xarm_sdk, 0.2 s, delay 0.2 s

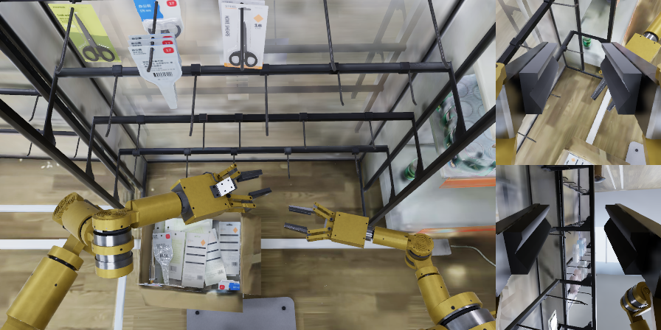R 369 -178 621, 30 93 -21, -95 32 3, 44. L 374 -82 956, 34 -70 -63, -92 -37 -8, 34. Camera 68 -50 1909, 35 -1 -94, -5 -100 -1
right.set_servo_cartesian([368.8, -177.8, 621.1, 171.8, 78.0, -116.4])
right.set_gripper_position(407)
left.set_servo_cartesian([373.9, -81.6, 956.1, -172.5, -50.7, -73.9])
left.set_gripper_position(321)

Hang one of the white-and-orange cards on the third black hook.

right.set_servo_cartesian([368.9, -179.0, 618.7, 172.4, 77.7, -115.7])
right.set_gripper_position(419)
left.set_servo_cartesian([383.4, -76.9, 929.9, -172.6, -49.8, -74.5])
left.set_gripper_position(320)
